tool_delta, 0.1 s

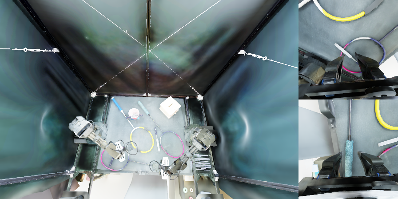R 121 1200 -37, -31 95 5, 13 -1 99, 50. L -230 1164 94, -8 97 24, 41 25 -88, 33. Camera 1242, 2 89 45, 100 -2 0

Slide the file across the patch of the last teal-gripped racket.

R521525465504497473488 L528484500485494530499
